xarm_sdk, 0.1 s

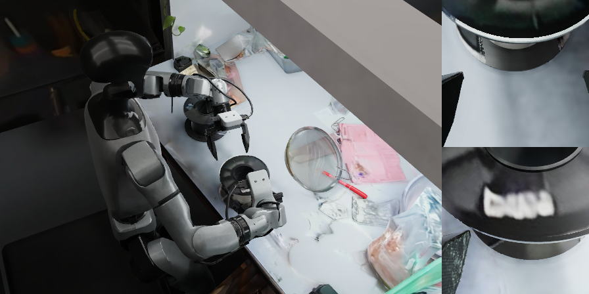R 255 -144 47, 7 76 -64, 99 -11 -2, 82. L 266 5 64, -9 -71 -70, -100 8 4, 82. Camera -149 -836 1199, 27 59 -76, 91 -42 0
right.set_servo_cartesian([254.7, -143.6, 47.3, -178.3, -50.0, 82.4])
right.set_gripper_position(850)
left.set_servo_cartesian([266.4, 4.8, 63.8, 176.9, -45.9, -92.5])
left.set_gripper_position(850)

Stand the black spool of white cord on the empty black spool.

right.set_servo_cartesian([258.2, -143.7, 48.3, -178.1, -50.2, 82.6])
left.set_servo_cartesian([267.4, -19.9, 52.8, 178.2, -46.4, -94.9])
